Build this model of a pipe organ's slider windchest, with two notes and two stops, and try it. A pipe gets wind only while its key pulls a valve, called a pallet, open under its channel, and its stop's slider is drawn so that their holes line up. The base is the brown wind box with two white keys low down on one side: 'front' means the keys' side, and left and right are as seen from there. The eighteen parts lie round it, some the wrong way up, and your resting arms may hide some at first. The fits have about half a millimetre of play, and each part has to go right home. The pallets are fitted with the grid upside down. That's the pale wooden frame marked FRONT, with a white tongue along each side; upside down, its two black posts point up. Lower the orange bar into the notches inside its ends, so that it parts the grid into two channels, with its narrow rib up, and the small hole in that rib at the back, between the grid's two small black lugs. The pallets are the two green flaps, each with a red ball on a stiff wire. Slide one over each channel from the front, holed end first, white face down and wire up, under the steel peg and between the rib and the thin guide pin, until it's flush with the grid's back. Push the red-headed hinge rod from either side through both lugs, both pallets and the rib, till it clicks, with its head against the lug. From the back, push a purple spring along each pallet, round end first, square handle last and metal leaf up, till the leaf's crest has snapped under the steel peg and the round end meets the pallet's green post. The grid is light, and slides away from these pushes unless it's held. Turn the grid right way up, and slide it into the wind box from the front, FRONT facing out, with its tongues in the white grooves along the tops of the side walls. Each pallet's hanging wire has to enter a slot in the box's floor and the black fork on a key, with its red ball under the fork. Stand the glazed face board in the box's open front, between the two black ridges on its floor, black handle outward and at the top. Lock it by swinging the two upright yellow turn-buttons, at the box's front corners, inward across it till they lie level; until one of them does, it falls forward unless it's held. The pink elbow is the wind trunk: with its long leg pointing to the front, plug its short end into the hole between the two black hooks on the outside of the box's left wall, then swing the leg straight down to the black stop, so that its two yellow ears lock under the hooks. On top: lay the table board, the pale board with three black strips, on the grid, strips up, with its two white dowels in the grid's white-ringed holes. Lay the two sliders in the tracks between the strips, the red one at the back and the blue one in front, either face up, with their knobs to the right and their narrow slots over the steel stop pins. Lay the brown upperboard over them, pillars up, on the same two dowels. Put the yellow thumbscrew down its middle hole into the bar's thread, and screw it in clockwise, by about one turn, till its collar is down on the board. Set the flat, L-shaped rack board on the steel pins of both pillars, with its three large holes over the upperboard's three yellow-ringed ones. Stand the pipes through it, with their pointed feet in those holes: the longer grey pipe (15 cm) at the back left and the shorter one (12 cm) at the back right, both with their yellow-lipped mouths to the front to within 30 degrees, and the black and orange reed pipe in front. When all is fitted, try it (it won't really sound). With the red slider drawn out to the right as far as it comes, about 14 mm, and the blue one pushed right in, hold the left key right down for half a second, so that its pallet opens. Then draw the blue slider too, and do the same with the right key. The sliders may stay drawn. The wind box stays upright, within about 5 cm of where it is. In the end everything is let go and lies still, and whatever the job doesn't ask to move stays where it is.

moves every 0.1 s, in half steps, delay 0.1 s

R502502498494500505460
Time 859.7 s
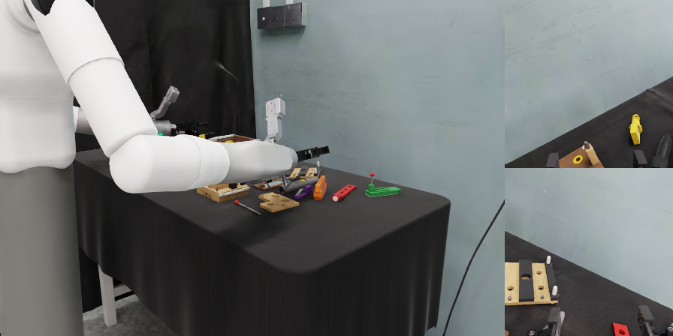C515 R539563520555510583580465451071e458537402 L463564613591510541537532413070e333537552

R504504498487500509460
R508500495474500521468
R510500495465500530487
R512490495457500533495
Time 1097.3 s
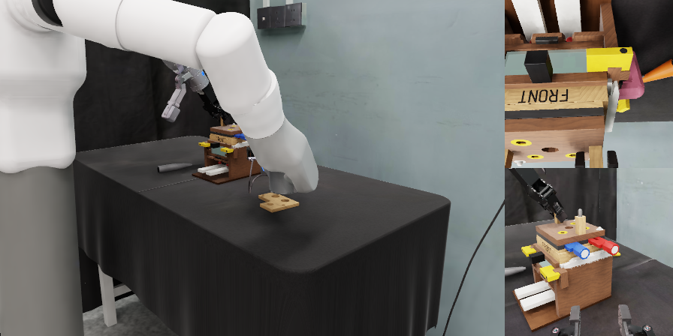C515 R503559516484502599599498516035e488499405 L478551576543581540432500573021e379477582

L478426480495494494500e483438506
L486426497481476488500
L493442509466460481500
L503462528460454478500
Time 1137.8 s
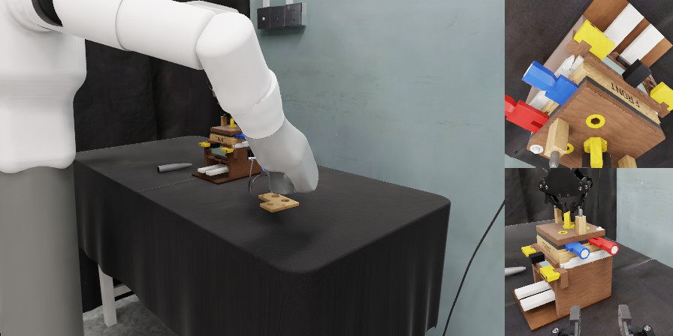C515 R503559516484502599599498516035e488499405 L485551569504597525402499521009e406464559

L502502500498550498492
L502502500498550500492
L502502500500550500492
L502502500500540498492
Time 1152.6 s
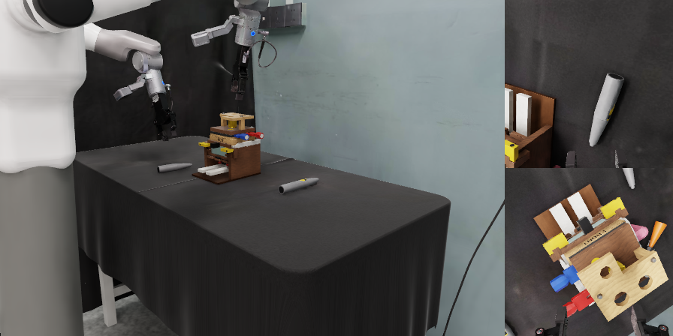C515 R488528553479595524482472594059e481459461 L432566582527591468432541560037e344475588

R544506473507552550500 L492544477521532490500e488526499
R544504473507552548500 L498538480514520495500
R542502474507550548500e526526445 L502532484508512497500
R540498474509550549500e524524441 L503518492504506500500
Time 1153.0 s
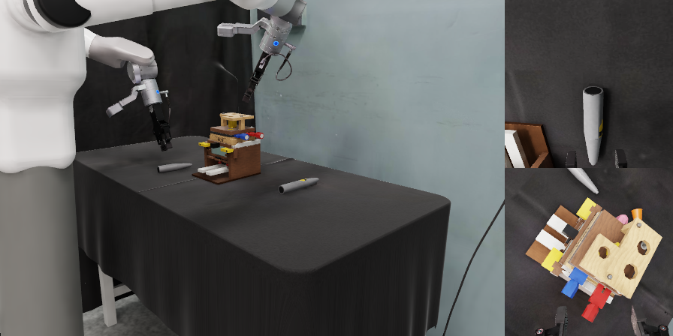C515 R497527548458580544533469589059e488467449 L431575579528593477449534579037e341478588

R541502472507550548500 L499506494
R539502472507550548500
R536496474507550548500
R532496475506544542500
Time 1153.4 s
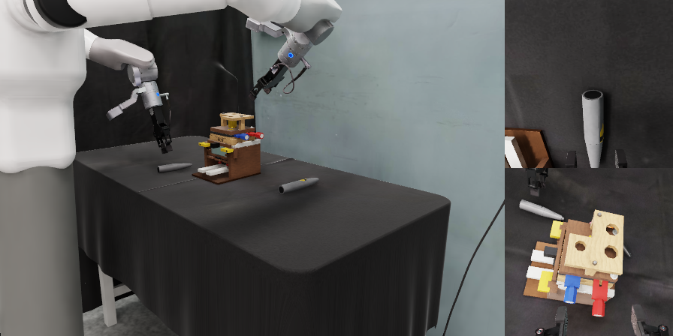C515 R505526543453561564572484568059e492472437 L431575578527593477449534579037e342479588

R528496477506536536500
R520496482505526526500
R517496486504518518500
R507496493503508510500
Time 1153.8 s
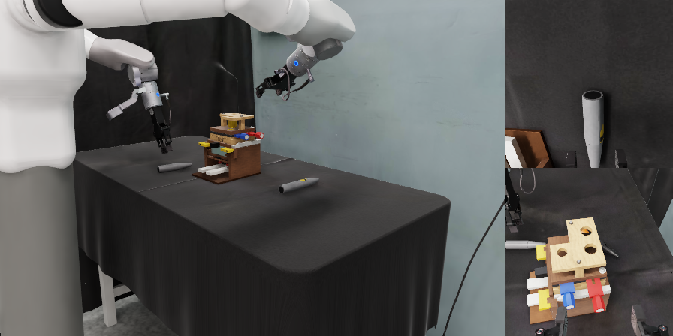C515 R509525540457551575585496552059e493475428 L431575578527594477449534579037e342479588

R504500496
hold
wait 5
L506514497
L509528493
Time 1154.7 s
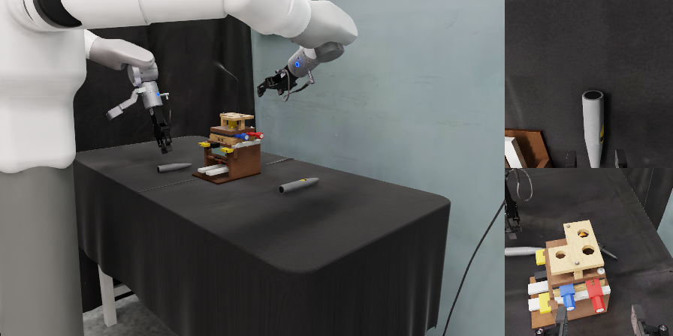C515 R510525539457549576586498550059e493476426 L432576578527593477449534579037e343480588

L509538491
L509538493
L508532495
L506526495
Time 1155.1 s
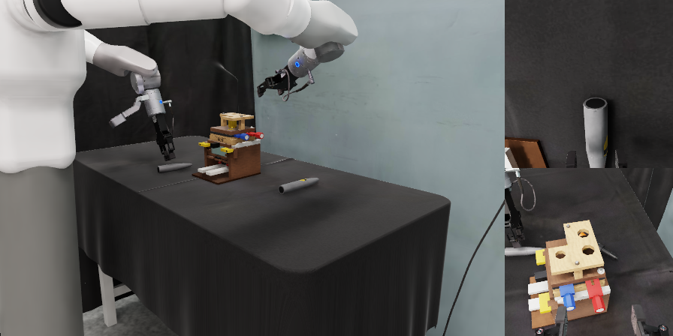C515 R510525539457549576586498550059e493476426 L434582576527593477450534579037e346481588

L504520496
L504518498
L502512500
L502512500
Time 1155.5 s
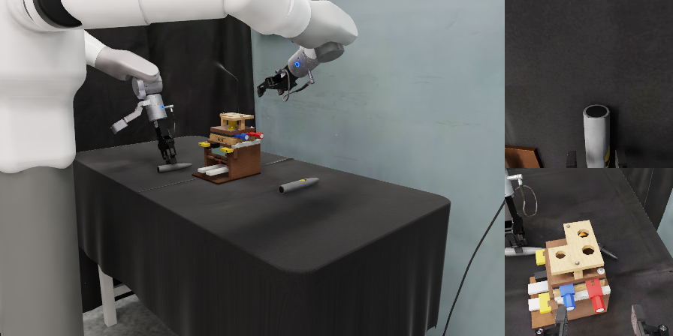C515 R510525539457549576586498550059e493476426 L435586575527594477449534579037e349483588

L504514500
L502512498
L500510498
L500510500
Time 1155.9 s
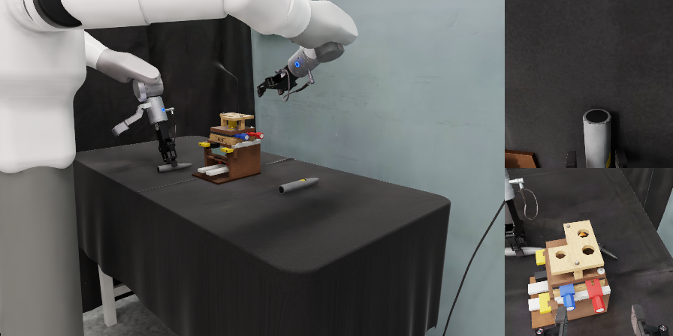C515 R510525539457549576586498550059e493476426 L435587575527594477449534579037e350484588

L500506502500500500463
L500504502500500500463
L500502502500500500475
L500502502500500500478
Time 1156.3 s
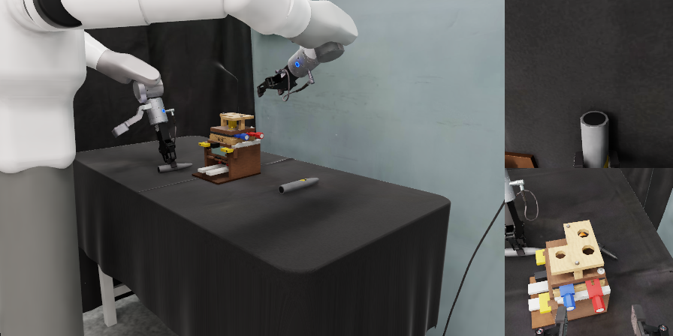C515 R510525539457549576586498550059e493476426 L435588575527593477450534579023e350484588

L500502502500500500478
L498502502500500500478
hold
hold
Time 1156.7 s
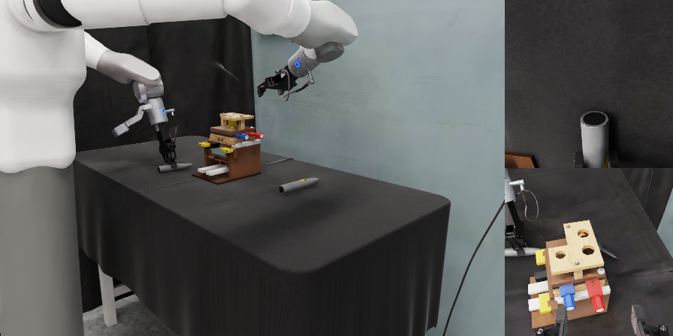C515 R510525539457549576586498550059e493476426 L435588575527593477450534579023e350484588

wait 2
L500482500
L500462500
L510428499488492499490
L518410498478484500490
L533390505470474501490
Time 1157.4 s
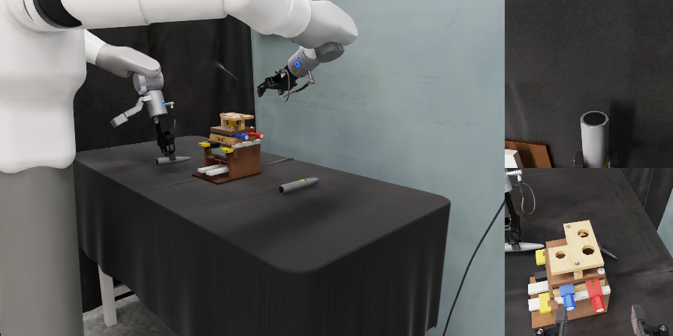C515 R510525539457549576586498550059e493476426 L436577573527592470445540573023e348480588

L543376504464470502490
L555374506462466502490
L559380502460466502490
L561392502460466502490
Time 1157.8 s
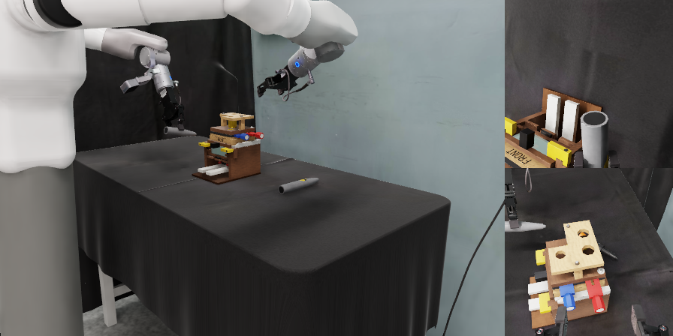C515 R510525539457549576586498550059e493476426 L445552572534580451428556542023e350474588

L562402502460466504490
L562416500458466504490e526498499
L562424500458466504490e520508500
L564434495456464505490
